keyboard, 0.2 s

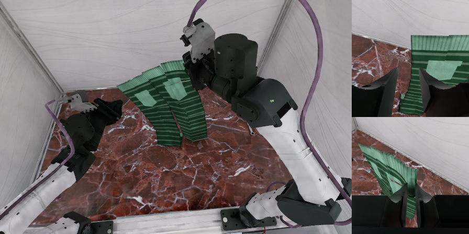R 33 370 425, -49 23 84, 81 -22 54, 12. L -228 547 445, 11 0 99, 85 -52 -9, 34. Camera 854, -1 82 57, 100 1 0

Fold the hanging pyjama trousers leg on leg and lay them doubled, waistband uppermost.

R> x12 L> r1
